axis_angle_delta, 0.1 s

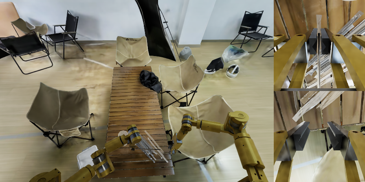R 391 -230 78, 1 10 -100, 100 -7 0, 35. L 416 71 65, 7 -4 -100, 99 -8 7, 6. Camera -76 70 1252, 70 -2 -71, -1 -100 2

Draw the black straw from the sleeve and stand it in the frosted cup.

right position: 0.6 -0.2 0.6; rotation: -0.85 -0.12 -0.51 0.4; gripper: 3.6
left position: 0.1 0.2 -0.1; rotation: 0.87 0.36 -0.35 0.3; gripper: 0.0
